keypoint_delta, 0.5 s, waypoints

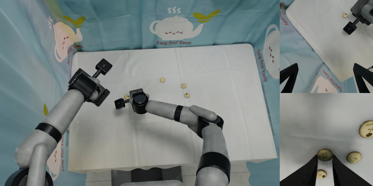R -25 1243 372, 0 100 0, -23 0 97, 23. L -191 907 336, -3 96 29, 78 20 -59, 89. Camera 1258, -1 94 33, 100 2 0

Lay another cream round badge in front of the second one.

R501494501504499483496499516 L500500500
